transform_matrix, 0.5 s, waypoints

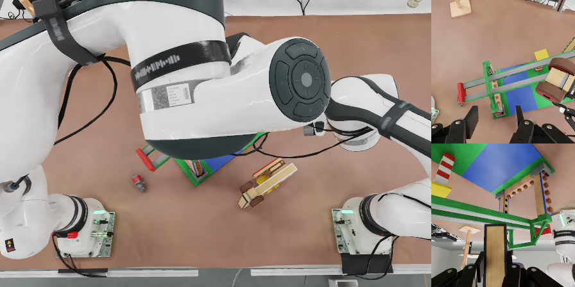R 281 -85 350, 14 82 -55, -99 14 -5, 32. L 178 35 544, 40 24 -88, 42 -90 -5, 51. Camera -87 15 1036, 35 1 -94, -1 -100 -1
right matrix: -0.035 -0.989 0.142 0.281 -0.552 0.138 0.822 -0.085 -0.833 -0.049 -0.551 0.350; gripper: 0.032
left matrix: 0.812 0.423 0.402 0.178 0.353 -0.905 0.239 0.035 0.465 -0.052 -0.884 0.544; gripper: 0.051

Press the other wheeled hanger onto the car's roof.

right matrix: 0.172 -0.921 -0.350 0.269 -0.402 -0.390 0.829 -0.248 -0.899 -0.002 -0.437 0.315; gripper: 0.000
left matrix: 0.931 -0.204 0.301 0.161 -0.228 -0.972 0.048 -0.107 0.283 -0.113 -0.952 0.393
